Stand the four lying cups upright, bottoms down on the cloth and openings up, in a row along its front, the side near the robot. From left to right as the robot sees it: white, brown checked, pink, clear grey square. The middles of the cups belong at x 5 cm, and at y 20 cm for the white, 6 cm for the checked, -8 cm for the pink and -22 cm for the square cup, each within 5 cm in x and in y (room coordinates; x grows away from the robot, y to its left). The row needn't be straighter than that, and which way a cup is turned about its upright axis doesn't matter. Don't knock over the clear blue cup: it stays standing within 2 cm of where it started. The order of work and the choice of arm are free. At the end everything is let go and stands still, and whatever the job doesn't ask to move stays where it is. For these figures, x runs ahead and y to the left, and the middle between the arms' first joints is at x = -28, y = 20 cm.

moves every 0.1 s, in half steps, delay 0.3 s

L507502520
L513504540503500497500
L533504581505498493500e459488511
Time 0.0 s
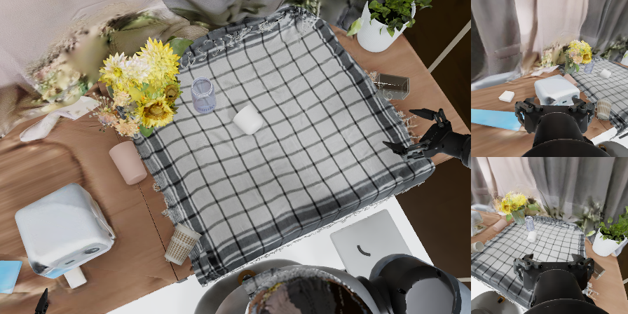C573 R595733338442561554567500574103e649701210 L391733248498560580600498504104e453703123

L542506607506494492500e438484518
L556510606501496492500
L550506597501494492500
L545500588500494494500e429492535
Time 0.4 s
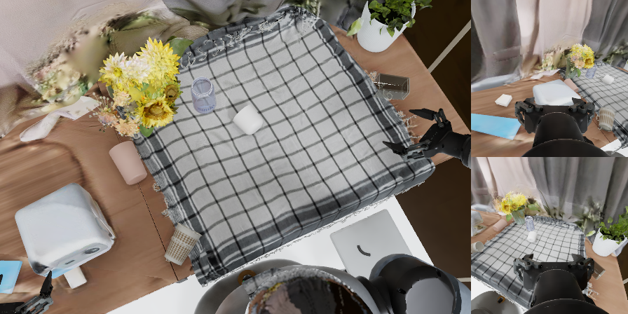C573 R595733338442561554567500574103e649701210 L394734263497557582600495508104e446703126

L546500582500494496500e424474536
L544504575498492495500
L545504573498492495500
L544502575497492497500e408452565
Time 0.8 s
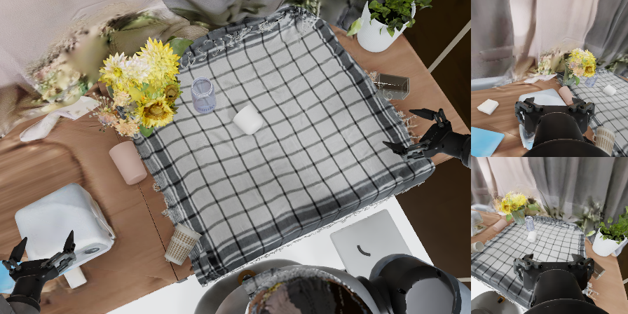C573 R595733338442561554567500574103e649701210 L402734279495557582599490513104e433702132

L546504576495490496500e400432579
L552514574492490499500
L554518577491490501500
L558528574489492500500
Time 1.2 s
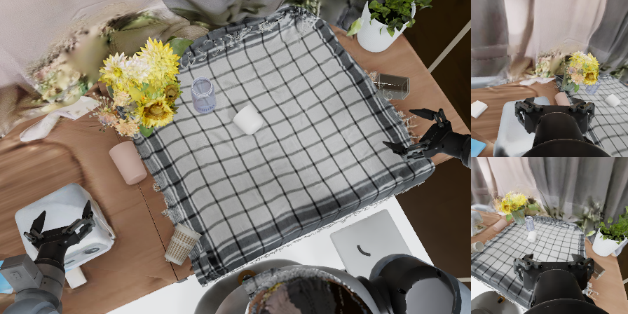C573 R595733338442561554567500574103e649701210 L409735295490559580597487521104e416695145

L553536570487492501500
L545558562481490503500
L543576559476490505500
L536602548474488504500
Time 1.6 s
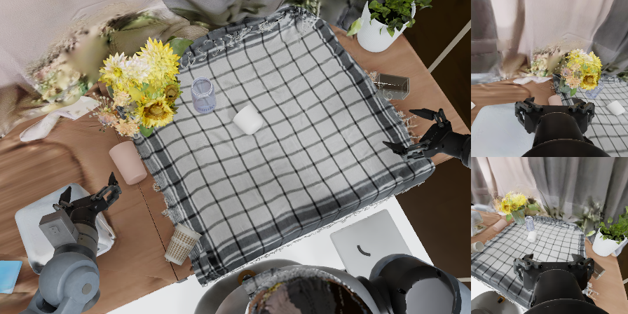C573 R595733338442561554567500574103e649701210 L420739310485564575595488530104e397680172

L527612544475486503500
L517616533475486498500
L506604533479484498500
L495574522487486501500
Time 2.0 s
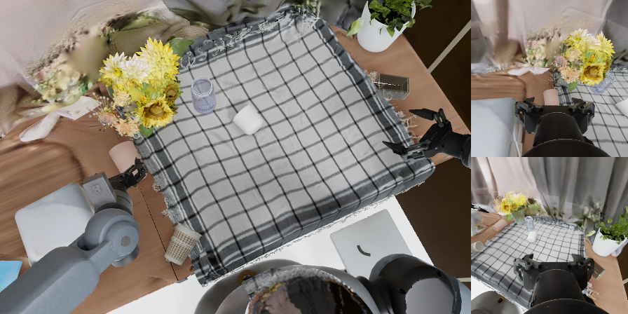C573 R595733338442561554567500574103e649701210 L429756321477575562592496539104e391668210

L498546516493490501500
L497520507498494499500e503518514
L498506504e500512500
hold
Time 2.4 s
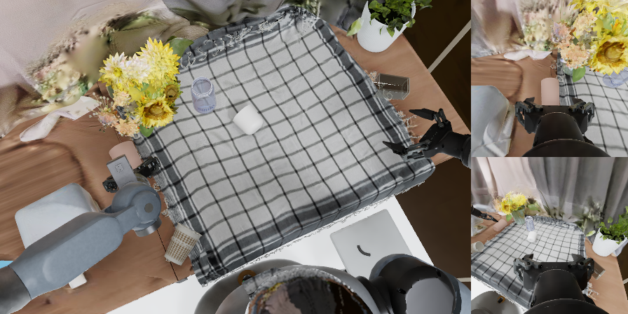C573 R595733338442561554567500574103e649701210 L432774326473582550588501547104e395671232

hold
hold
L492514510500496500500
L485528515500492500500
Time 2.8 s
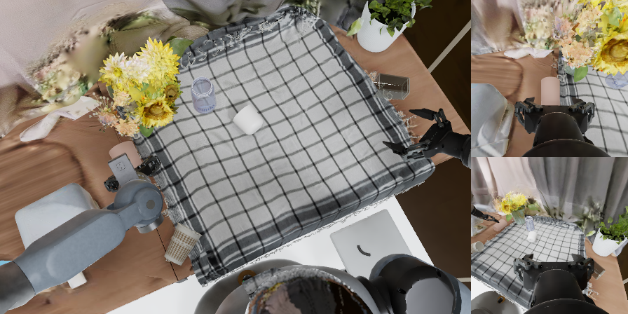C573 R595733338442561554567500574103e649701210 L432775327472583549587501548104e395673234

L478550526500492500500
L476564531
L475564529
L477556523
L485536515
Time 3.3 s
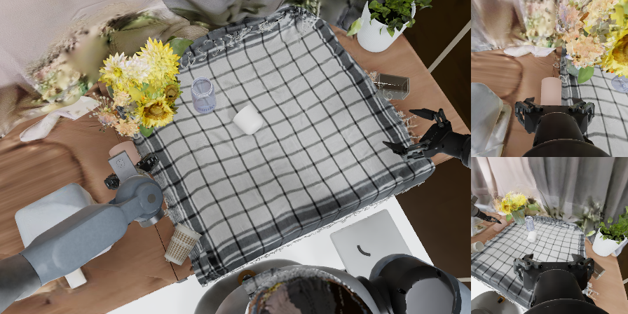C573 R595733338442561554567500574103e649701210 L429782331471583548586500552104e396676238

L489522511
L496510505
L499504502
hold
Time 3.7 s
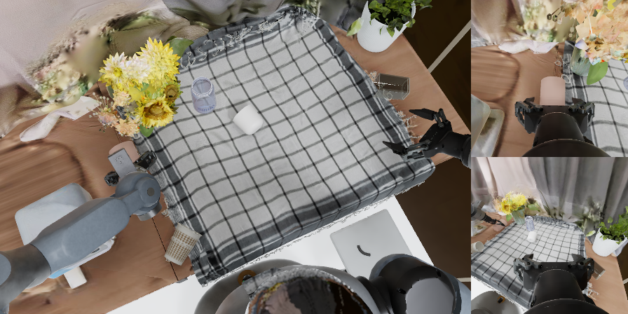C573 R595733338442561554567500574103e649701210 L425791335470583548585500552104e398680242

hold
L500504500500498500460
L500504500500498500460
L501502498498500499460
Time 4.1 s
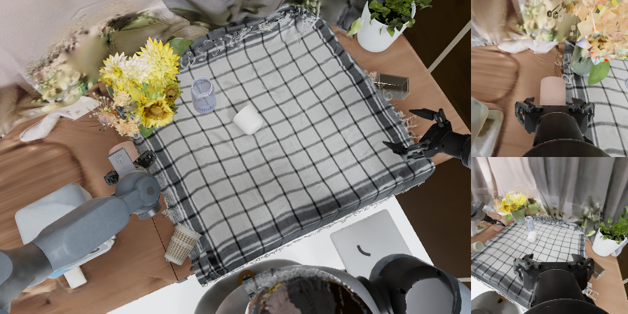C573 R595733338442561554567500574103e649701210 L425792335470583548585501552104e398681242

L498500499498500499460
L500500500500500500460
L500502500500500500460
L500486500500500500460
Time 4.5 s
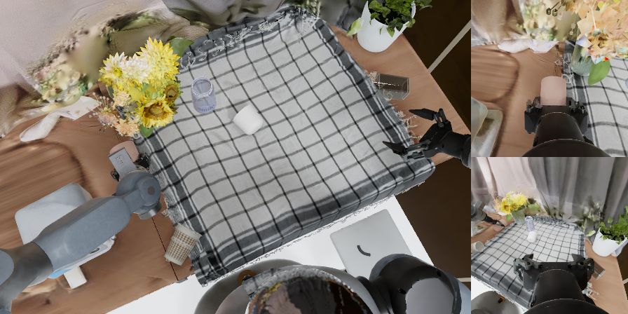C573 R595733338442561554567500574103e649701210 L425793335470583547585501553065e399681243

L500470500
L501454503
L503446503
L503464503
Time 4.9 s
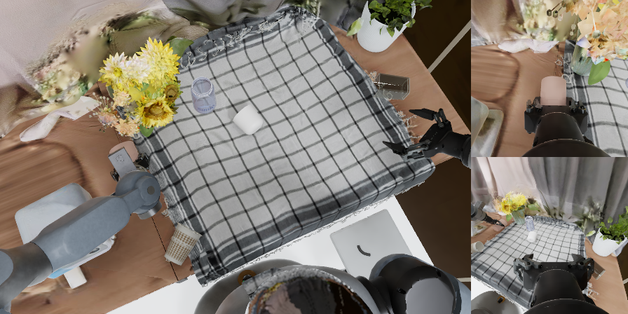C573 R595733338442561554567500574103e649701210 L425791335470583547585501553065e398680242

L503486503
hold
hold
L518502488498508499490
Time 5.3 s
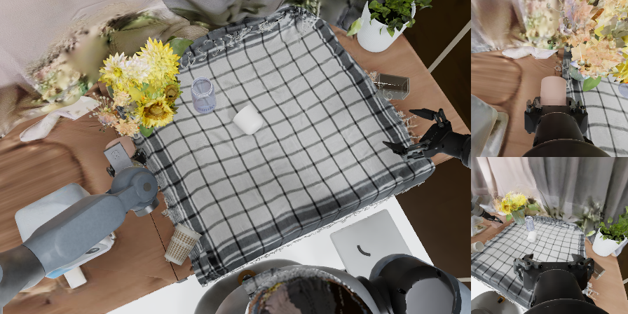C573 R595733338442561554567500574103e649701210 L425784336470583547585501553065e397677240

L533506477497516497490
L570508468496534494490
L597508465496548494490
L614500476500554496490
L615492490501554498490
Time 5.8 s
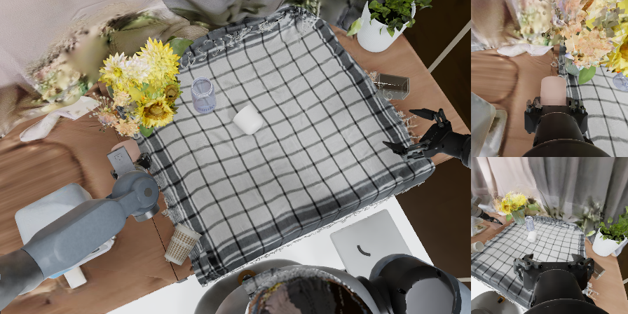C573 R595733338442561554567500574103e649701210 L430785333476584549589500545065e397676239

L612496506504552502490
L611506514507552505490
L566528508505532504490
L526544500501512503490e509530521
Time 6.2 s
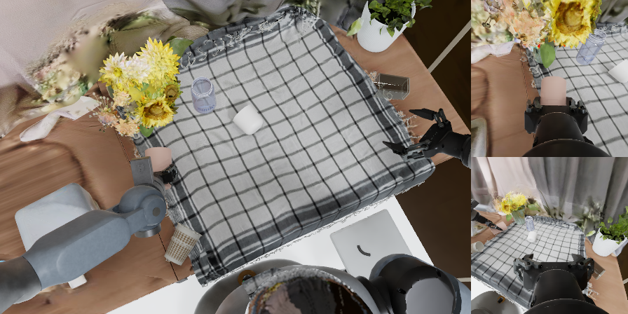C573 R595733338442561554567500574103e649701210 L452785329497584554600498509065e397675238

L500538500e503528508
L501524503
L500506506
hold
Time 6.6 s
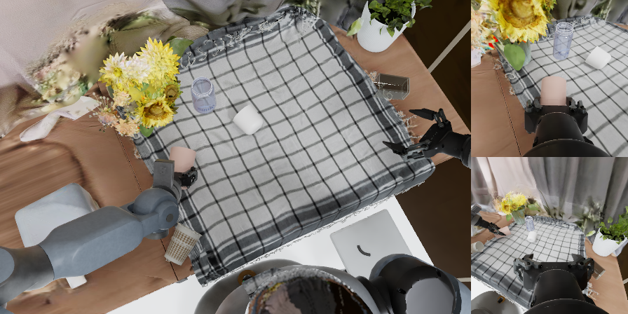C573 R595733338442561554567500574103e649701210 L464790330506583555599501489065e399677244

hold
hold
hold
L499500502502500501539
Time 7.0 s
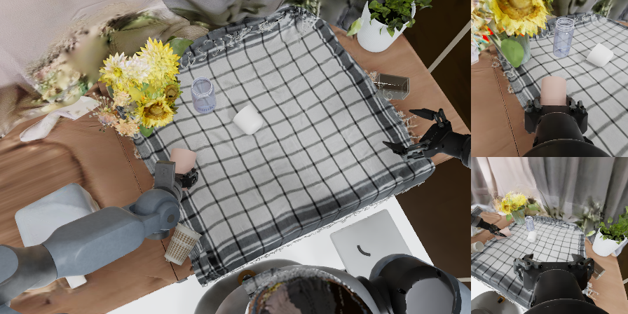C573 R595733338442561554567500574103e649701210 L464792331505583555599501489065e400679245

L499502502500500500539
L500502500500500500535
L500502500500500500516
hold
hold
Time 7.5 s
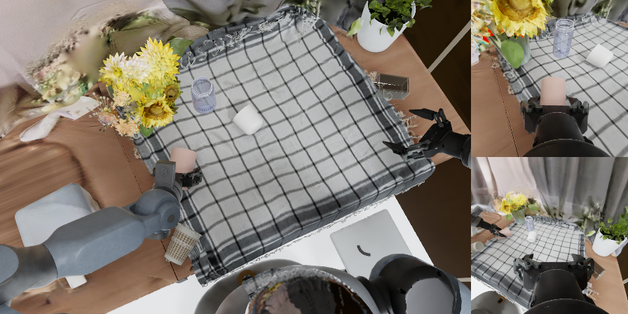C573 R595733338442561554567500574103e649701210 L464792331506583556599501489101e400679245

hold
L501490481493504501500
L503478462488508504500
L506456429480516507500
L509446400471522507500
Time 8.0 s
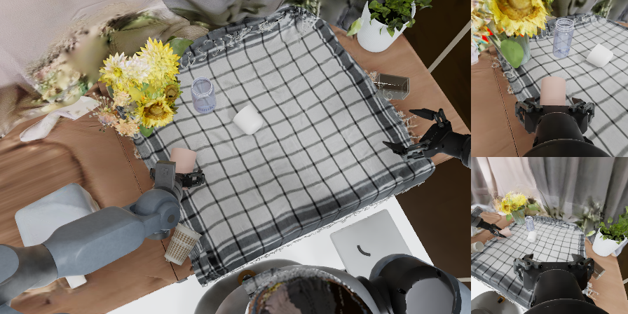C573 R595733338442561554567500574103e649701210 L464792330506583555599501488104e399678244

L514440389468524508500
L516444385468524510500
L513458380468524510500
L510466378468524510500e523416497
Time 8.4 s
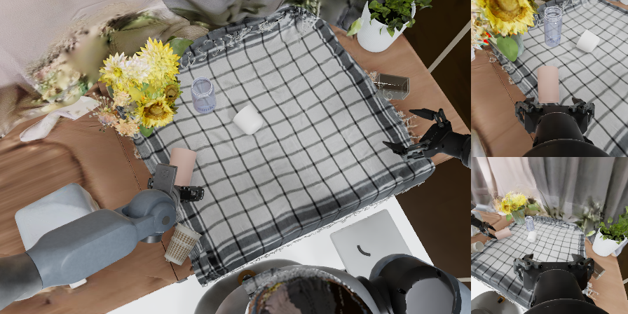C573 R595733338442561554567500574103e649701210 L465784315507592539597503476104e398668239

L504480382467522512500e532414511
L497486393470522514500
L496498422479516509500
L497500451487510505500e534450518
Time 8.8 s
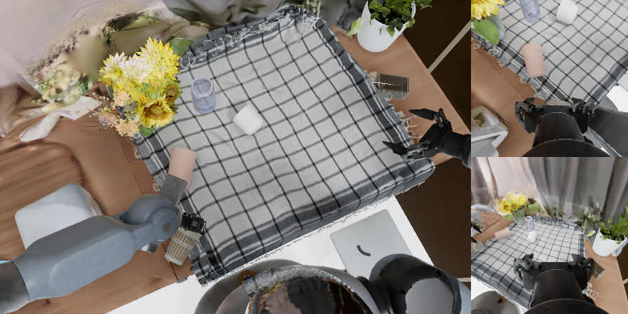C573 R595733338442561554567500574103e649701210 L468776290505599514592501460104e400654236

L494500478492504503500e526462515
L496498494
hold
hold
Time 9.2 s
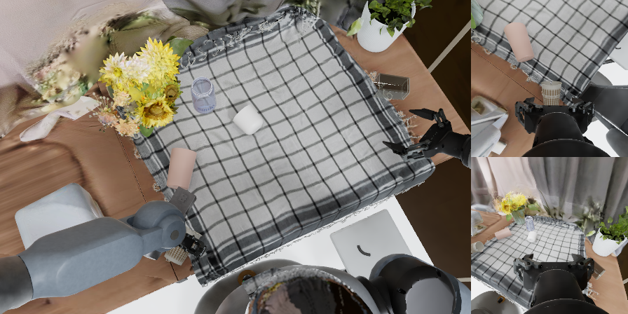C573 R595733338442561554567500574103e649701210 L467775277500600501587500451104e405644240

hold
L496516498500498500500
L494532500500496500500
L494554500e525502545
L496568500500496500500e535502562
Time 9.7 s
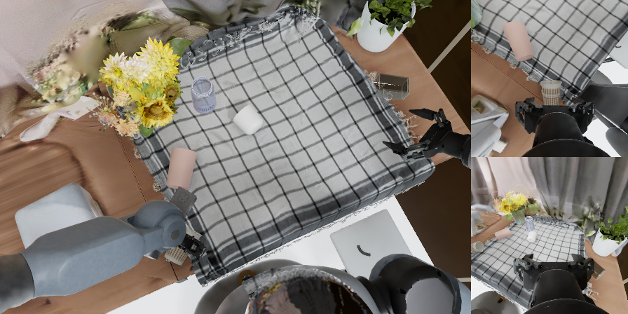C573 R595733338442561554567500574103e649701210 L467776277500600500587500451104e407643241

L494562500
L496554498
L500536500e526504537
L498524499e533488535
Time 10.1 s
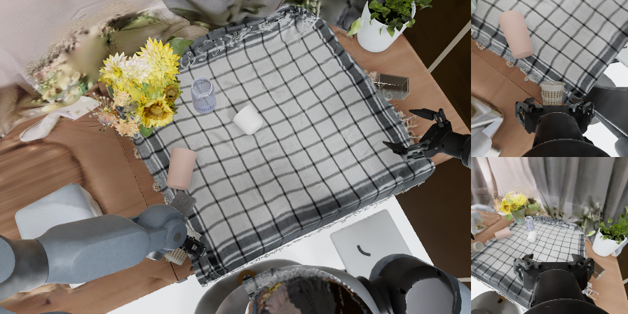C573 R595733338442561554567500574103e649701210 L466786277500600500588500453104e411644249

L497508503
L497502501
hold
hold
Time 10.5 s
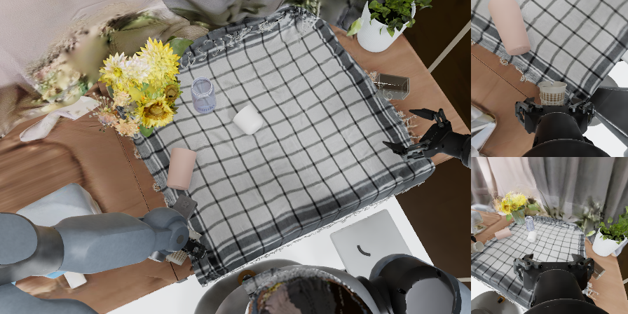C573 R595733338442561554567500574103e649701210 L466793276500600500588500453104e415646255

L499500502500500500460
L499500502500500500460
L500500500500500500460e513490510
L500500500500500500460e513490510
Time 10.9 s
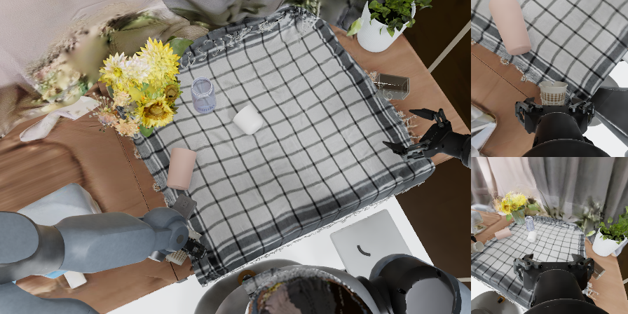C573 R595733338442561554567500574103e649701210 L466793277500600500588500453099e415646256

L498500499500500500460
L500502500500500500460
L500486500500500500460
L500472500
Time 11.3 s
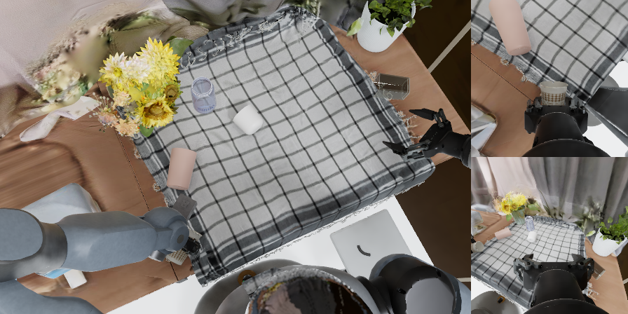C573 R595733338442561554567500574103e649701210 L466793277500600500588500453064e416645256

L500456500
L503450499e529438482
L504466502e529452493
L499488502
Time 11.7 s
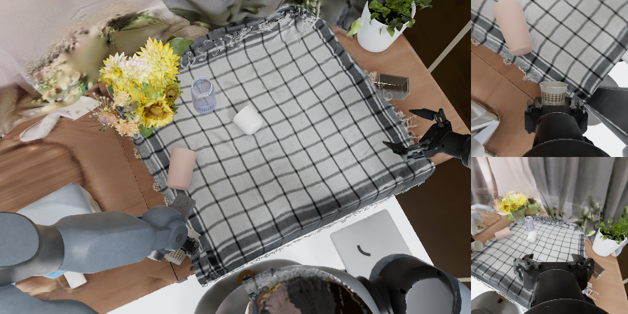C573 R595733338442561554567500574103e649701210 L466790277499600500588501453064e417642255

hold
hold
hold
L516500509509502495490
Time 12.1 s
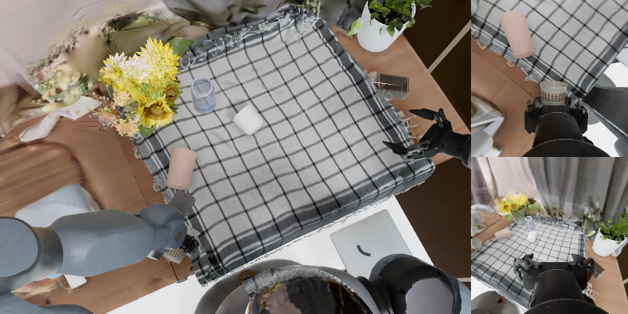C573 R595733338442561554567500574103e649701210 L466784277500600500588500453064e419635252

L530500521516504487490
L560496538530510476490
L583492554540514467490e453542474
L597490554542514461490
L599488559544514462490
L597488558544514462490
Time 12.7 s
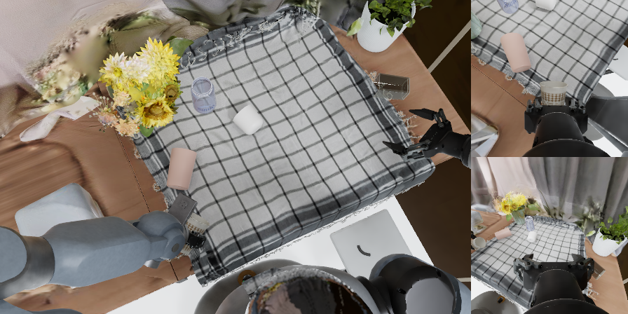C573 R595733338442561554567500574103e649701210 L475783285512598518586499448064e415639249

L597486558544514462490
L590488559543510464490e474610515
L587486560545508465490e483624519
L582490558546508463490
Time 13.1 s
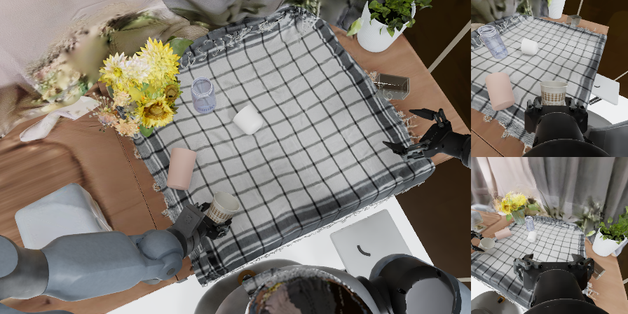C573 R595733338442561554567500574103e649701210 L496780298541579545578495437064e407654249

L579498555546508463490
L569514553544506462490
L566526549543504464490e536670508
L537542537529500477490e530634495
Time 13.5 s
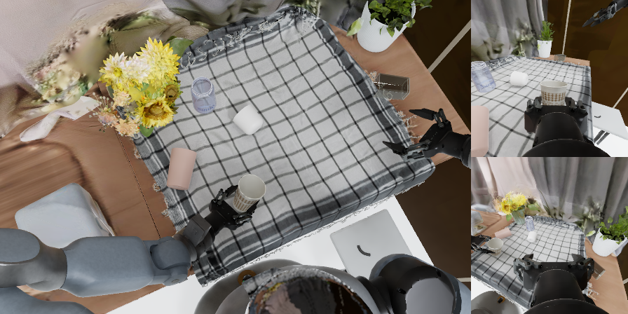C573 R595733338442561554567500574103e649701210 L514776310563546563572498430064e405678253

L514548523514498488490
L503532514506498496490
L501524507
L499510502
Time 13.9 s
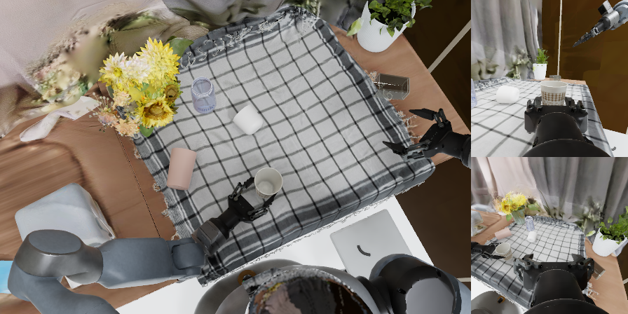C573 R595733338442561554567500574103e649701210 L526781317571515568569500428064e411705256

hold
hold
hold
L502498501500502500540
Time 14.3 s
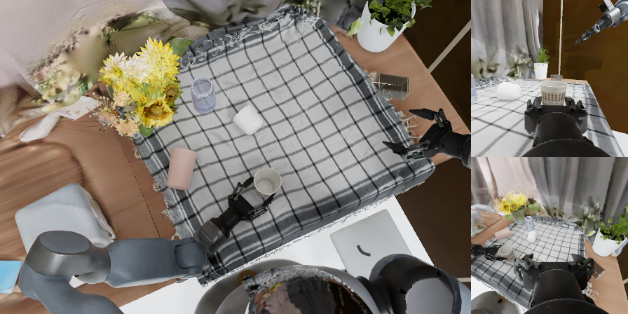C573 R595733338442561554567500574103e649701210 L526785318571513569570500428064e413709256

L501500503500500500540
L501500503502500501536
L500500500500500500517
hold
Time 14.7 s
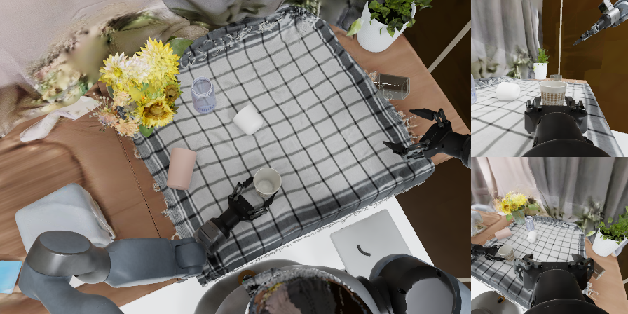C573 R595733338442561554567500574103e649701210 L526785318571513569570500428077e413709256

hold
hold
hold
R508514516497494492491 L485486489497500503500
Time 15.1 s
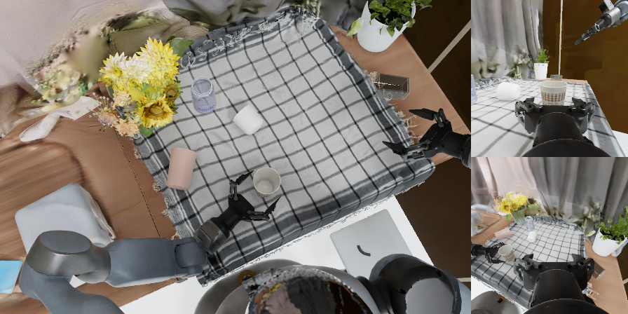C573 R595733338442561554567500574103e650701211 L526785318571513569570501428103e413709256

R517528533495488487491 L467474480492500503500
R532554563489478474493e552418613 L433450463487496505500
R547576585484472465500e553402654 L411434448484494508500
R552584598481470457500 L401424441485490505500e413410370
R558584600479474457500 L403424442489486500500e424428340
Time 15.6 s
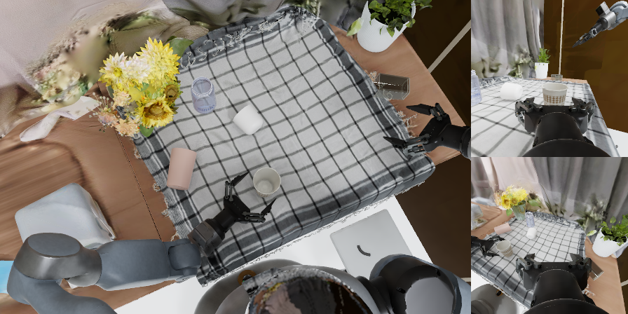C573 R596736343443566548562497578096e654696220 L520781315570517569570499429103e408703252

R553578602479476457500 L396430443492480499500
R554578603480476455500 L397430446496480500500
R552576604481476453500 L402440448496480498500e486462295
R552576604480478450500 L408446455498480499500e511486277
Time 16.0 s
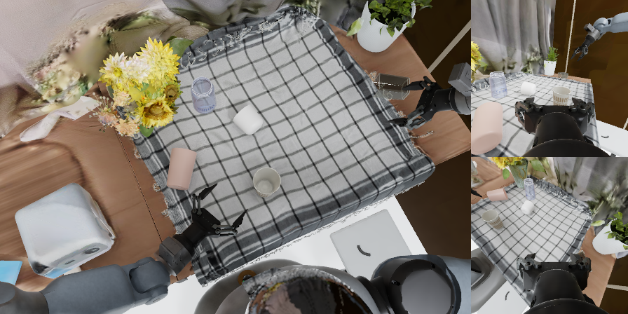C573 R606753362458587526541493591095e659682255 L499768305563526573576495436103e394686226

R547568595479482452500 L420456464500482500500
R545562584480484455500 L430460471502484501500
R537540557488490467500 L430466471500484500500
R527524533493494480500 L428466470500482500500
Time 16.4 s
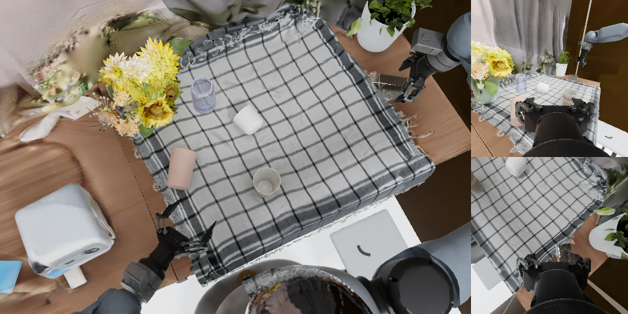C573 R615768382487599508521495598095e648678290 L479757294552528580585494447103e393679185

R520510515497498492500 L409458464501478503500
R507506505 L394458453498476506500
L382460446493474506500
Re497486503 L381460442491476507500
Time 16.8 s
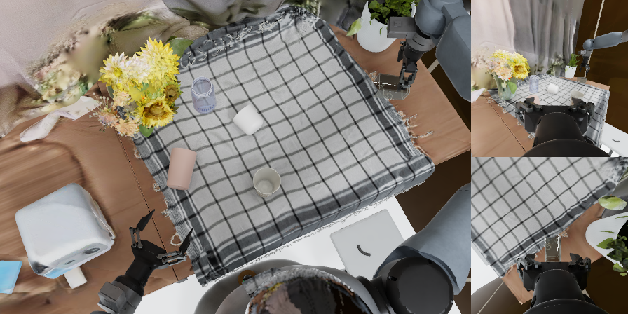C573 R620775393507600500513499599095e635679308 L464750287543529586590494457103e411685148

Re497484503 L378466438488476508500
L377470437486476507500
L375474437484478506500
L374476434482478508500e556488480
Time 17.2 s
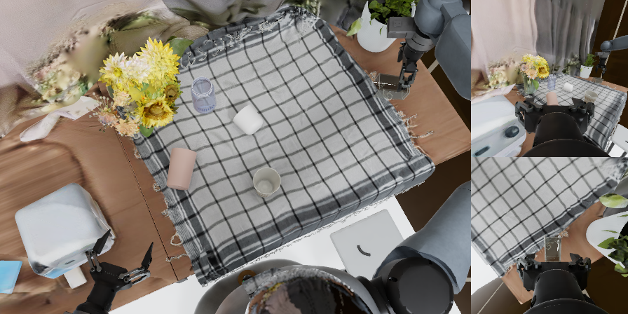C573 R621776393508600499513500599095e634678309 L441742276526535590596496473103e437684127

L373480431480478507500e540494487
L373480431481480505500
L379484436481482503500
L385488439482482501500
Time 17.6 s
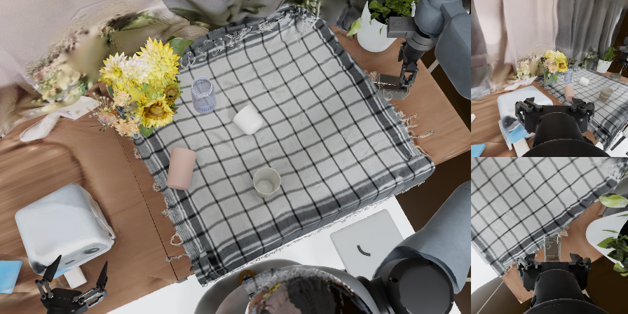C573 R621775393508600499513500599095e633678309 L417737263511546588599497489103e450679121

Re497486503 L421494456487486501500e495504502
Re497484503 L449496472491492501500e496510500
L479496489
L487498495
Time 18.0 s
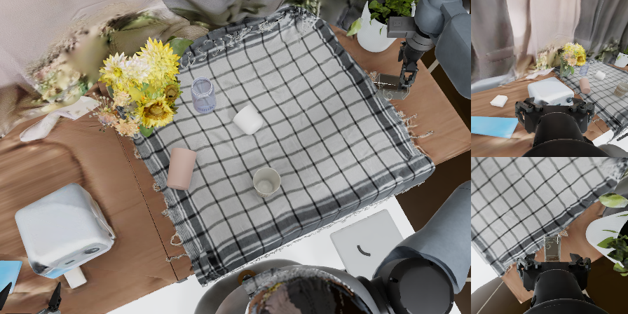C573 R621776393508600499513500599095e633677309 L395734251500558582600498501103e452677120

hold
hold
hold
hold
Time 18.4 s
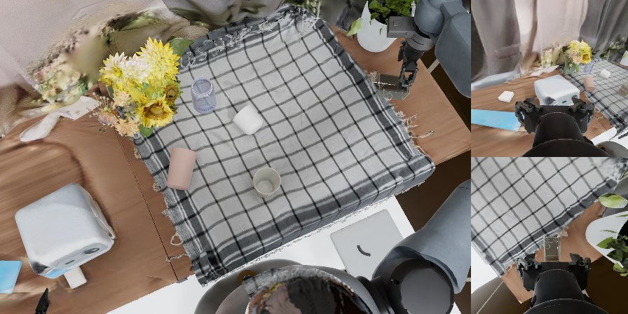C573 R621775393508600499513500599095e633676309 L391734248499560580600498503103e451678120

hold
hold
hold
R498516499
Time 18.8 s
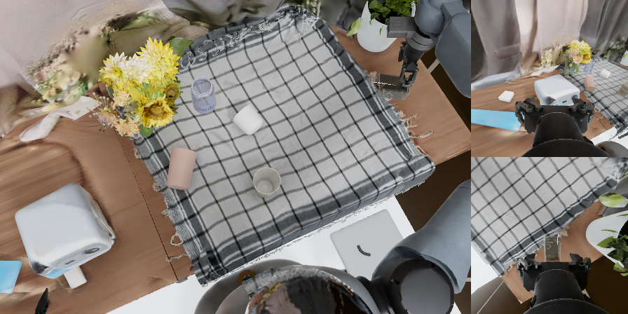C573 R621775393508600499513500599095e633676309 L391734248498560580600498503103e451678120

R498532499
R502556496499502497500
R503572497
R505568493
R509558495
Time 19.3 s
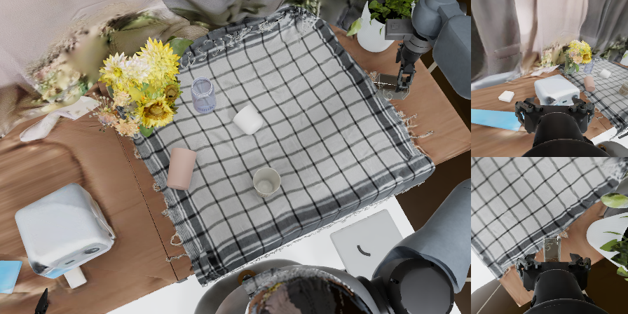C573 R620779393508600500513499599095e632677310 L391734248498560580600498503103e451678120

R507538499
R503524497
R503510499
R501504498
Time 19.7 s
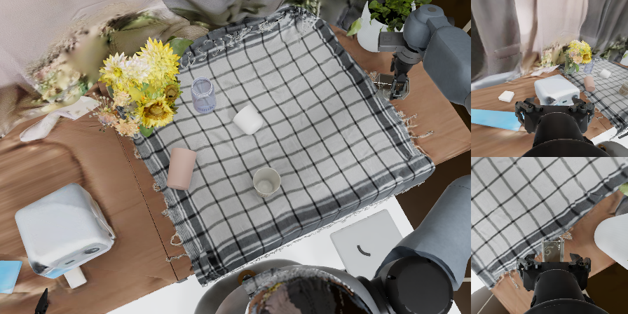C573 R621792393509600499513499599095e629681313 L391734248498560580600498503103e451678120

Re497492503
Re497492503
hold
hold
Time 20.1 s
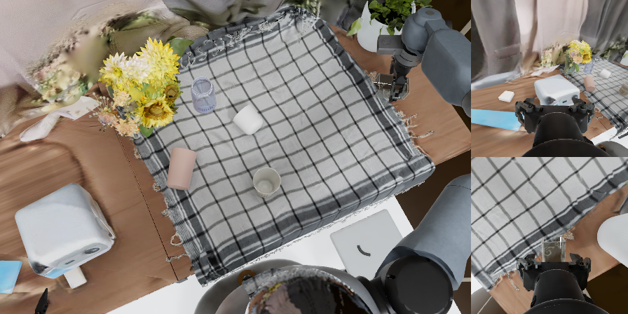C573 R621794393509600499514500599095e629682313 L391734248498560580600498503103e451678120

hold
hold
hold
R500502500500500500460
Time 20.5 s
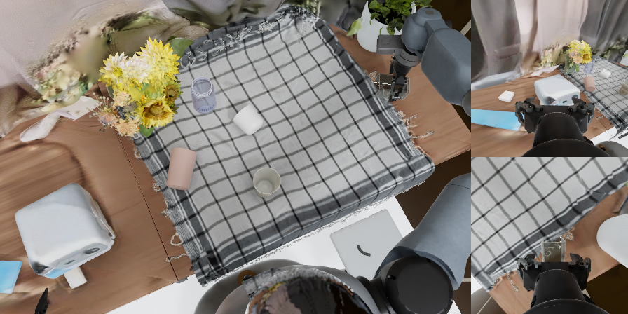C573 R621794393509600499514499599095e628681313 L391734248498560580600498503103e451678120

R500502500500500500460
R500500500500500500460
R500500500500500500460
R500500500500500500460
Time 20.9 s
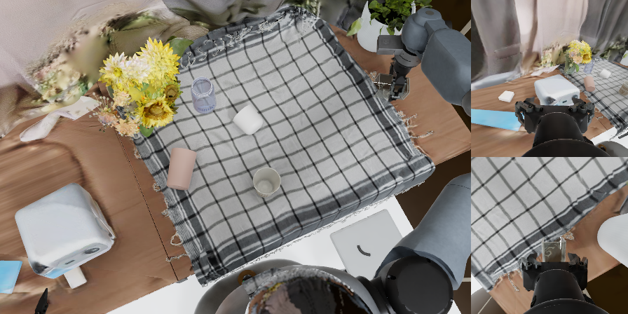C573 R621794393509600499514500599075e628681313 L391734248498560580600498503103e451678120

R500500500500500500460
R500486500500500500460
R500470500
R499456502
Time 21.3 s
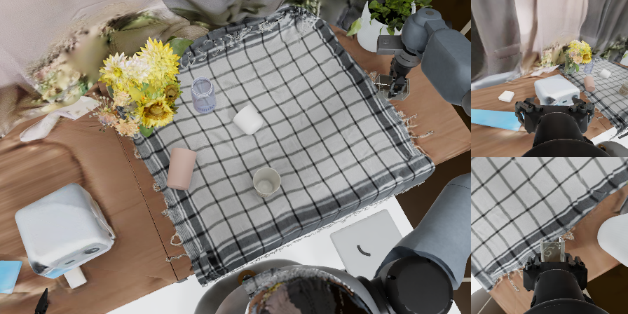C573 R621794393509600499514500599056e629680313 L391734248498560580600498503103e451678120

R502450501
R500468500
R500490500
hold
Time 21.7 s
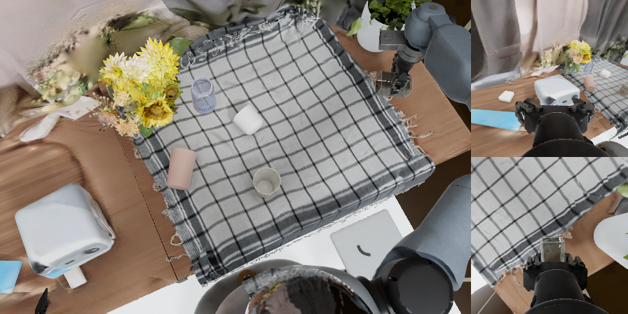C573 R621788393509600499514500599056e630679312 L391734248498560580600498503103e451678120

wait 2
R498490480501502507490
R495480461505502515490
R484460430512504533490
R467448404519506549490
